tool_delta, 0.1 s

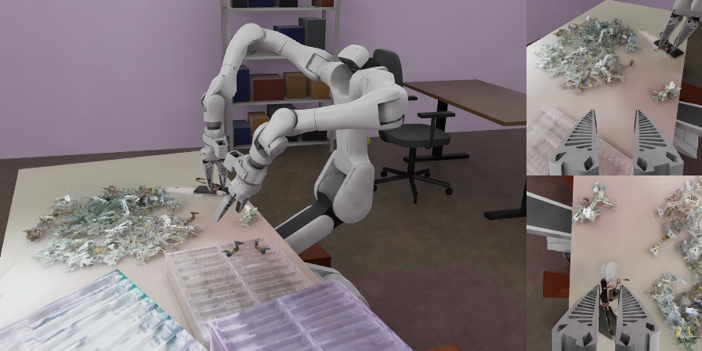R -185 751 1936, 0 100 2, -91 1 -41, 43. L -114 697 1554, -40 85 35, 66 0 75, 90. Camera 827, 0 34 94, 100 0 0

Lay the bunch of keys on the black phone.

R444473495500502473486 L551519542505497492501
